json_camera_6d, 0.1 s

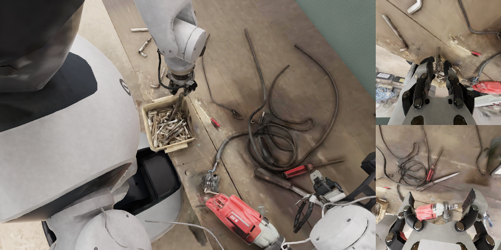R 331 155 536, 44 -7 90, 65 72 -26, 120. L -18 -110 772, 0 33 94, 89 43 -15, 21. Camera 775, 0 -33 -94
{"right": {"position": [0.331, 0.155, 0.536], "rotation": [0.625, -0.692, -0.361, 0.647, 0.718, -0.258], "gripper": 0.120}, "left": {"position": [-0.018, -0.110, 0.772], "rotation": [0.458, -0.839, 0.293, 0.889, 0.432, -0.154], "gripper": 0.021}}

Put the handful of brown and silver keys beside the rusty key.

{"right": {"position": [0.331, 0.155, 0.536], "rotation": [0.625, -0.692, -0.361, 0.647, 0.718, -0.258], "gripper": 0.120}, "left": {"position": [-0.019, -0.108, 0.778], "rotation": [0.460, -0.838, 0.292, 0.888, 0.435, -0.151], "gripper": 0.021}}
